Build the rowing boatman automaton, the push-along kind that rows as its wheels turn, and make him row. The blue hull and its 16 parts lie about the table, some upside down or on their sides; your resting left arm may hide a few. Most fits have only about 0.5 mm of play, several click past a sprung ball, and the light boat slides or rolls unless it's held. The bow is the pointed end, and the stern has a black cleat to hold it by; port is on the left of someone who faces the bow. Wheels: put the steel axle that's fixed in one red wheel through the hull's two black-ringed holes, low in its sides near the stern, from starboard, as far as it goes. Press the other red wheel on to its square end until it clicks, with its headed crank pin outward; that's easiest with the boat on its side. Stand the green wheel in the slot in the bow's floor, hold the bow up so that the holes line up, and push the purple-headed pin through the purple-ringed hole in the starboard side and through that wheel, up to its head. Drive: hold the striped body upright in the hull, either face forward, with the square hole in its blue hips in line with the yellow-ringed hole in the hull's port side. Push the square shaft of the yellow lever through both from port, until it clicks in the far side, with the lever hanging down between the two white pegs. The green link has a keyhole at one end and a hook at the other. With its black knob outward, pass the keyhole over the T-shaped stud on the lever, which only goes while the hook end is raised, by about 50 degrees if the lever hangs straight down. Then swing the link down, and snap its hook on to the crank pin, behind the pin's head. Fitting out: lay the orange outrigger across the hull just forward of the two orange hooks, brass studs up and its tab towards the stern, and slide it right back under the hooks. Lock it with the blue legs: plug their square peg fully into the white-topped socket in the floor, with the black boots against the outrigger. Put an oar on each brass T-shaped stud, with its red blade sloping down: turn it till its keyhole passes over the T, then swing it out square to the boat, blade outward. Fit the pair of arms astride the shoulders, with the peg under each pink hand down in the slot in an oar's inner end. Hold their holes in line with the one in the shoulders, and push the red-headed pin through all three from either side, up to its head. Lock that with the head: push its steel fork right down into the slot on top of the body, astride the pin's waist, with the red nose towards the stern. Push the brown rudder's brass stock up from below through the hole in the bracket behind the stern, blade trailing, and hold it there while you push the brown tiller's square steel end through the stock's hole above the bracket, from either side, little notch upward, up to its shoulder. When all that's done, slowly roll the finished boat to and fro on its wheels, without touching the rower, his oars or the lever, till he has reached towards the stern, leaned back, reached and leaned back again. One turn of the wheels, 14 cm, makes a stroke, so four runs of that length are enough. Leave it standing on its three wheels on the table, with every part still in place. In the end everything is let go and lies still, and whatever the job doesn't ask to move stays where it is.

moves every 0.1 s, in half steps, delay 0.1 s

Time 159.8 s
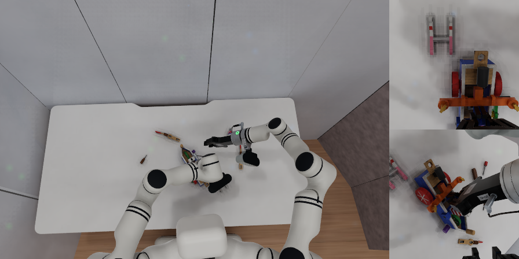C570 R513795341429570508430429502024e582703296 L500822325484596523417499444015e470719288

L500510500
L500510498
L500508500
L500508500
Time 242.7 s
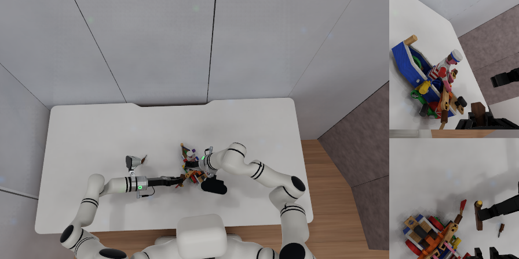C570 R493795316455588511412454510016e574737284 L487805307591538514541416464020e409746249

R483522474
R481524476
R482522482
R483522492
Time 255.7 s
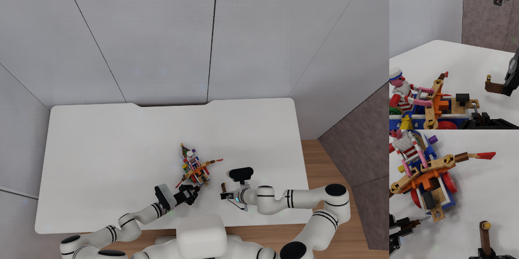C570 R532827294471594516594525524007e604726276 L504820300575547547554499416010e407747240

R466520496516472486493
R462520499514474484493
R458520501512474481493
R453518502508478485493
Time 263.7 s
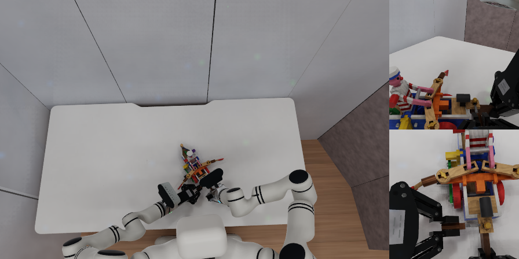C570 R520830298484596523584501555008e582729288 L507820301573550547556496417010e409749239

L505500505
L505500505
L505500505
L507500507
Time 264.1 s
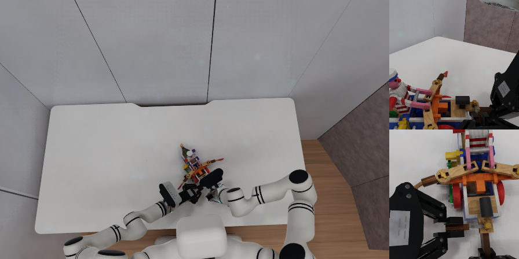C570 R520830298484596523584501555008e582729288 L508820302573550547556496417010e410750239

L511500509
L511498507
L511498507
L511498507
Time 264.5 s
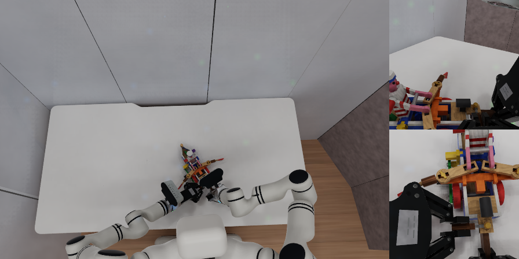C570 R520830298484596523584501555008e582729288 L510821303573550547556496417010e411750240

L509498507
L507498505
L507498505
L507498505
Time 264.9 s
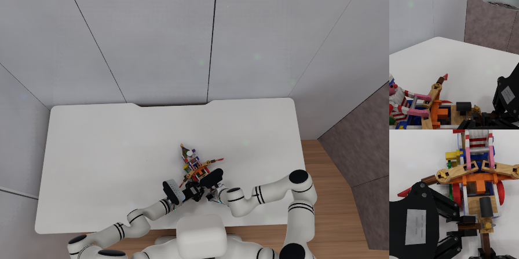C570 R520830298484596523584501555008e582729288 L511820304573550547556496417010e412751241

L507498505
L505500505
L504498502
L504498502
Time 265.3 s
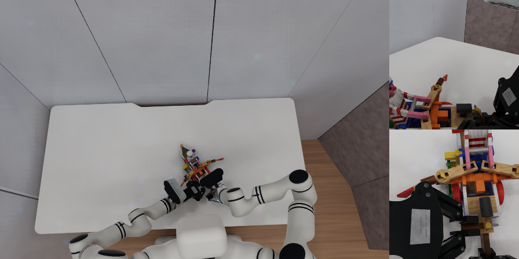C570 R520830298485596523584500555008e582729288 L512821304573550547556496417010e413752241

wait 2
R498500498500498500514 L502498500502500500514
R498500498500498500512 L502498500500500500512
R498500500500498500509 L500500500500500500509
hold
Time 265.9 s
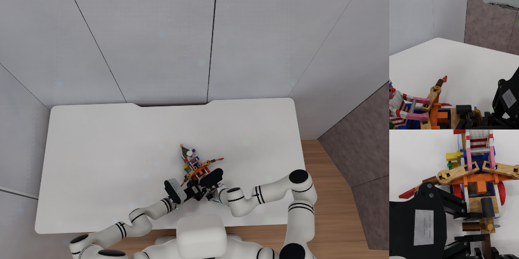C570 R520830298484596523583501556018e582729288 L513820305573550547556496417020e413752241

hold
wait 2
R502496498 L494498497
R502492498 L493496495
R504482497 L485490490
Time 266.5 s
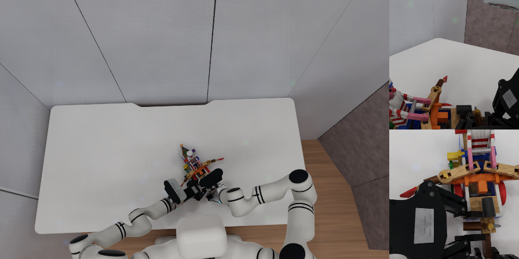C570 R520829298484596522583500556018e582729288 L512820305573550547556496417020e412751241

R506474497 L478486485
R506468497 L463484486500500502500
R506464497 L455482487497500506500
R501456506504500500500 L430474498494498513500
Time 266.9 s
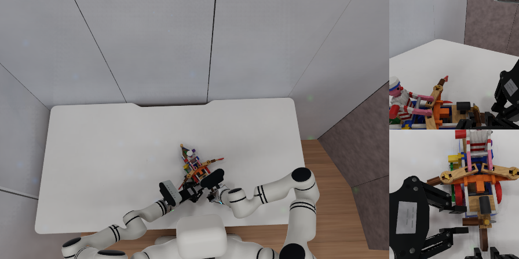C570 R521824296484596522583501556018e583726289 L507817302573550547556497417020e407748238

R494448515506500503500 L408466507492496517500
R487440527507498505500 L390462513489494523500
R484436534507496505500 L379462516489494527500
R488452531506496503500 L377458519489494527500e447410504
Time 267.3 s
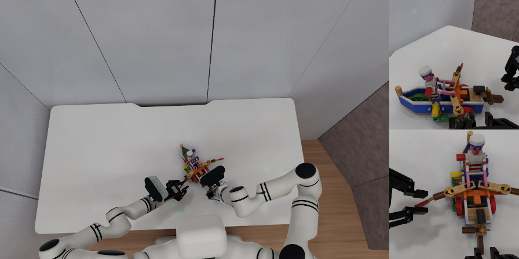C570 R519813299481595525582501557018e584720292 L488810303563563545559498419020e396735238

R493468521506498501500 L375458519488494529500e455402509
R499486510 L379458516487492527500
R500494504 L377458517489496527500
L383458520491496525500
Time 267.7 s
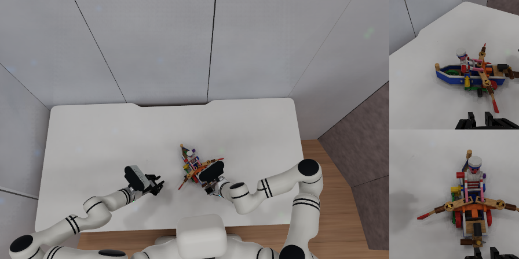C570 R517808303480594528581500558018e584715293 L463802306548577541563502422020e387714241

L387460521491494525500e496396514
L405466519491496523500e502428502
L422472515492494517500
L444480511497496512500
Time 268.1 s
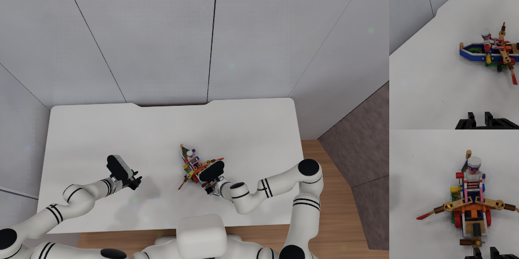C570 R517808303480594528581500558018e584715293 L443795309534587536564507424020e386695244

L459486507497498510500
L479492504
L493494505
hold
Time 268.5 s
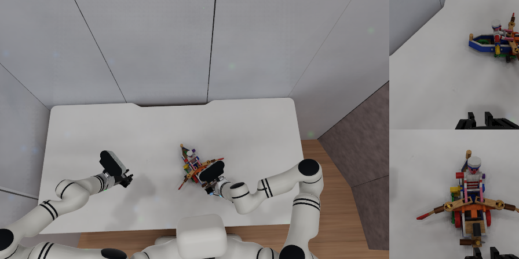C570 R517808303480594528581500558018e584715293 L436793310529589535565509424021e386690244

hold
hold
R495508505504500502512
R491514511507500505512
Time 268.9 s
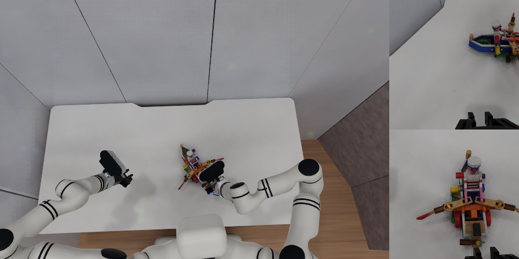C570 R517808304480594529582500558020e584716293 L436792311529589535565509424021e386690244

R482530518513500510508
R475540527518500514500
R477542521513500512500
R482538514507500509500
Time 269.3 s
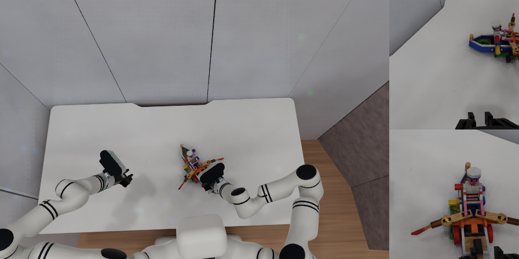C570 R513814310473588539581499558030e585723290 L436792311529589535565509424021e386690244

R486530512
R491528507
R491518505
R494512501
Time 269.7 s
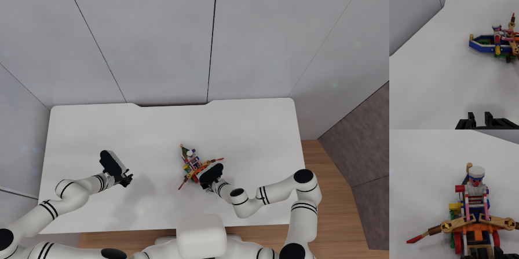C570 R512819312471587541582500557030e585728288 L436792311529589535565509424021e386690244

R496506500
R498504498
hold
hold
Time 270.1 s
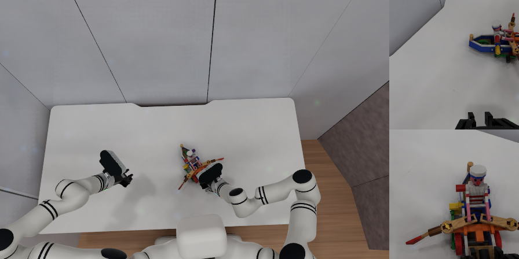C570 R511820312471587541582500558030e584728288 L436792311529589535565509424021e386690244

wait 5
R500500500500500500495
R500500500500500500495
R500500500500500500493
R500500500500500500493
R500500500500500500493
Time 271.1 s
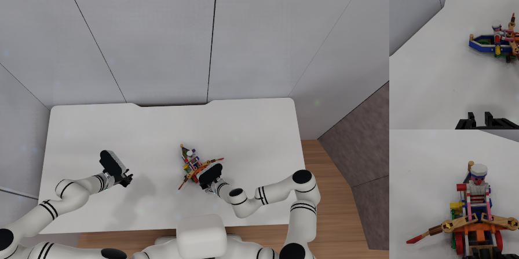C570 R511820312471587541582500558023e584728287 L436792311529589535565509424021e386690244

R500500500500500500493
R500500500500500500493
R500500500500500500493
R500500500500500500494
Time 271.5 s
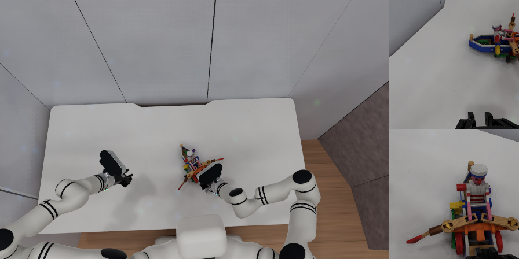C570 R511820312471587541582500558015e584728287 L436792311529589535565509424021e386690244

R500500500500500498494
R500500500500500498495
R500500500500500500495
R500500500500500500506
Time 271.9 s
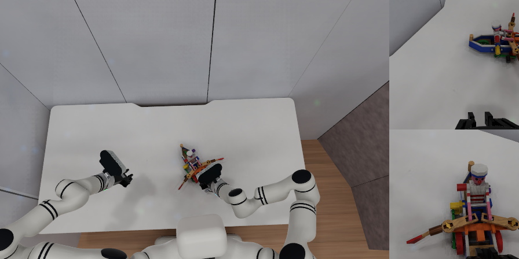C570 R511820312471587541582500558014e584729288 L436792311529589535565509424021e386690244

hold
hold
hold
R498500504
R495500507
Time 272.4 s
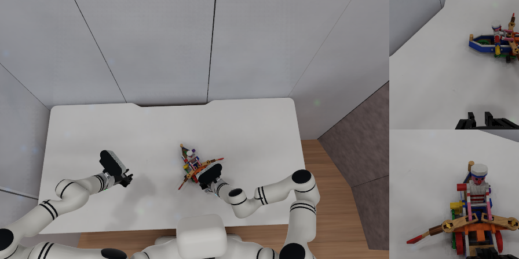C570 R511820312471587541582500558014e584728288 L436792311529589535565509424021e386690244

R490500515
R485500520
R483500526
R481498528
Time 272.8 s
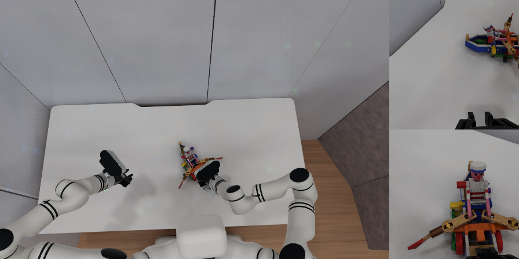C570 R509820315471587541582500558014e581727289 L436792311529589535565509424021e386690244

R479498528
R478500530
R478500530
R478500530
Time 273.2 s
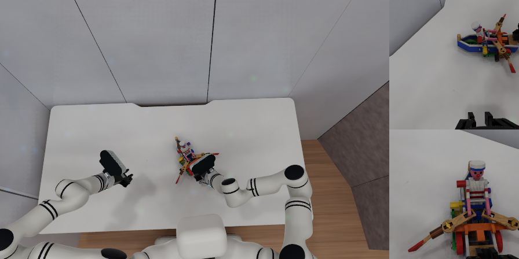C570 R505820321471587541582500558014e577726291 L436792311529589535565509424021e386690244

R479498528498500500500
R479498528
R478498530
R478498530
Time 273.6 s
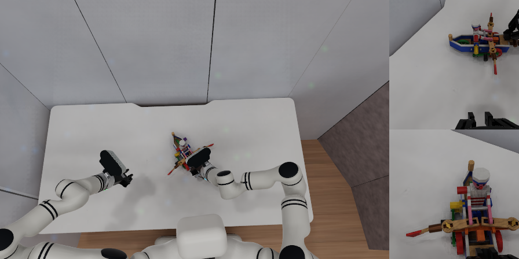C570 R501820327472587540581500558014e572723293 L436792311529589535565509424021e386690244

R478498530
R478498530
R476496529500500498500
R476498529
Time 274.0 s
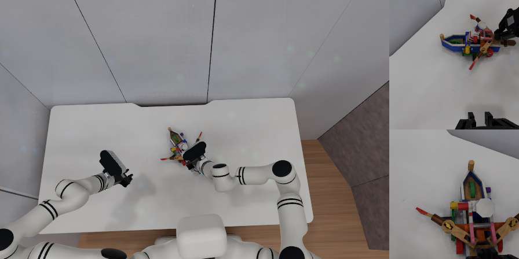C570 R497820333472587540581500558014e567722294 L436792311529589535565509424021e386690244

R476498529
R476500529
R477500525
R479502522
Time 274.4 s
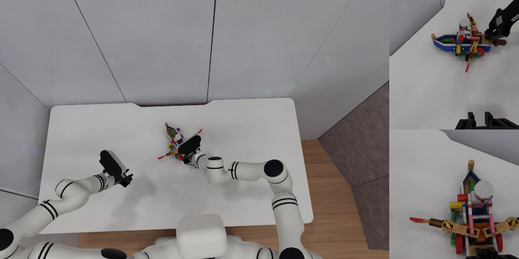C570 R493820339473588540581499558014e561721295 L436792311529589535565509424021e386690244

R484500516
R487500510
R489500509
R489500509498500500500
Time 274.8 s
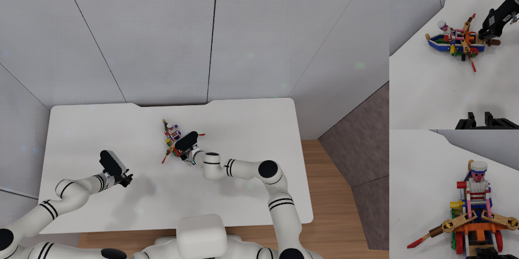C570 R490820342473587540581499558014e557721294 L436792311529589535565509424021e386690244

R491500507
R491500507
R489500509
R493500505
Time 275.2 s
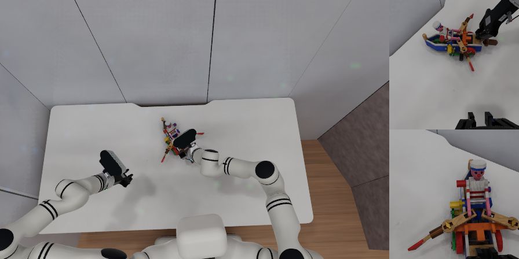C570 R489820344473588539581499558014e555721294 L436792311529589535565509424021e386690244

R496500500
hold
R498502498
R500500500
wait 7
R502500496
R505500493
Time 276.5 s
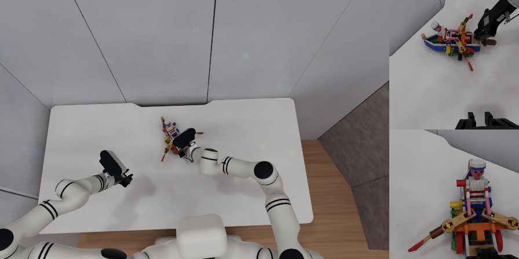C570 R488820345473588539581499558014e554721294 L436792311529589535565509424021e386690244

R512504487
R516506482
R521506476
R524506471
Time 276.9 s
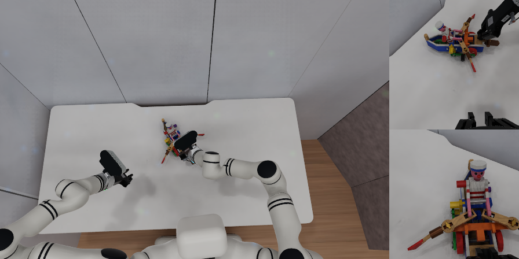C570 R490820342472587540581500558014e558721294 L436792311529589535565509424021e386690244

R526504469
R526502469
R526502471
R526502471498500498500
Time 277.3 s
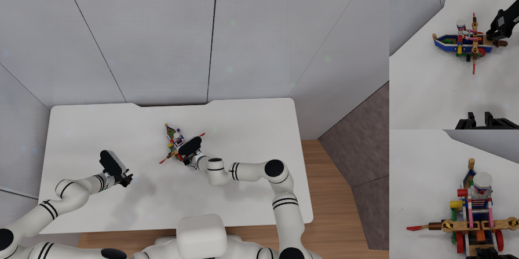C570 R494820336472588539581500558014e563721295 L436792311529589535565509424021e386690244

R526502471
R525502473
R525502473
R526502471
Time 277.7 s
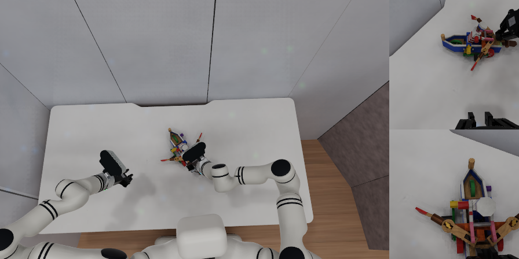C570 R498820330473588539581500558014e568721294 L436792311529589535565509424021e386690244

R526502471
R525502473
R525502473498500498500
R525504473
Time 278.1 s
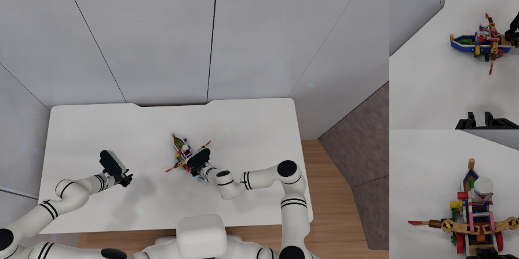C570 R502820324473588538581500558014e572722294 L436792311529589535565509424021e386690244

R525504473
R528502471
R525502473
R523502479
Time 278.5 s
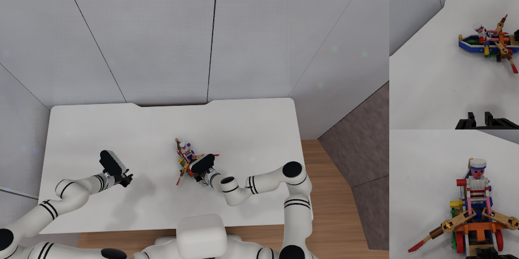C570 R506820318473588538581500559014e576722293 L436792311529589535565509424021e386690244

R518502482
R516502486
R514502488
R514502488
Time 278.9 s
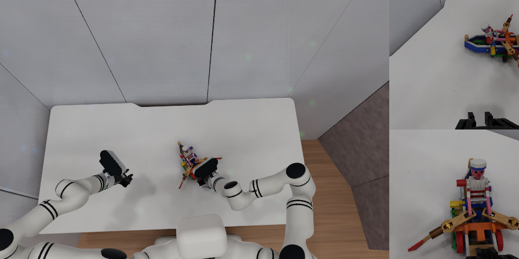C570 R509820315473589538581500559014e579723292 L436792311529589535565509424021e386690244

R513502491
R511502493
R511502491
R509502495
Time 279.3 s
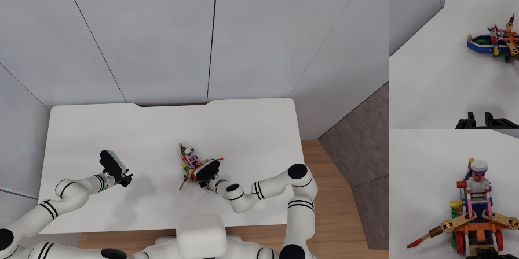C570 R510820313473589538581500559014e580723291 L436792311529589535565509424021e386690244

R506502499
R506502501
R506502501
R500500500
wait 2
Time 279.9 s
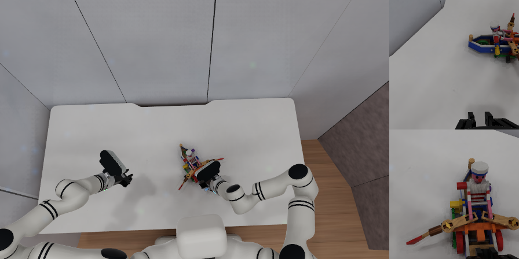C570 R511820312473589538581500559014e581724291 L436792311529589535565509424021e386690244

hold
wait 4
R498500504
R495500507
R490500515
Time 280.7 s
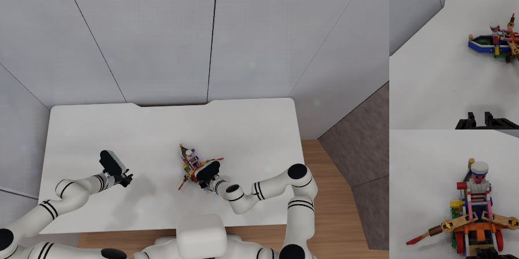C570 R510820313473589538581500558014e580723291 L436792311529589535565509424021e386690244

R485498520
R483496526
R479496528
R476496529
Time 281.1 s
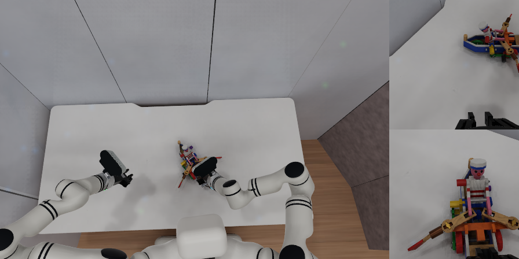C570 R508820317474589537581500558014e577722293 L436792311529589535565509424021e386690244

R476498531
R476498531
R476498529500498500500
R476496529
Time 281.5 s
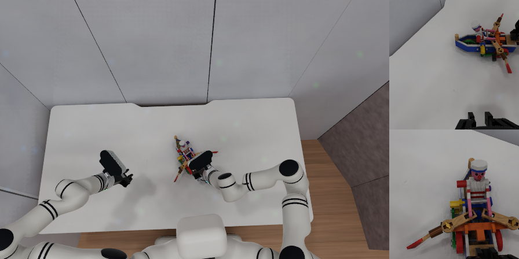C570 R504820323474589537581499558014e572720294 L436792311529589535565509424021e386690244

R474494529
R474496531
R474500531
R474500529500500502500
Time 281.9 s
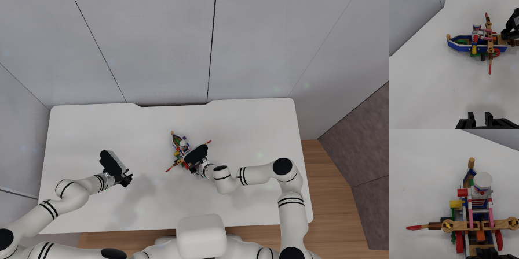C570 R500820329474589537581499558014e567718295 L436792311529589535565509424021e386690244

R474498529
R475496527
R475498527
R475498527500498500500
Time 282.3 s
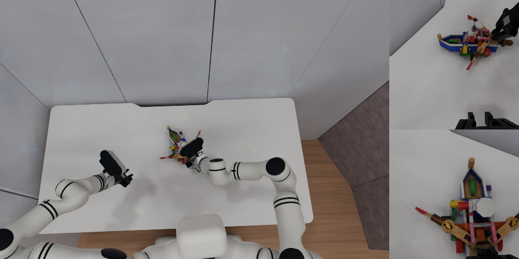C570 R496820334474589537581500558014e562718296 L436792311529589535565509424021e386690244

R475498527
R475498525
R477498521
R480498516
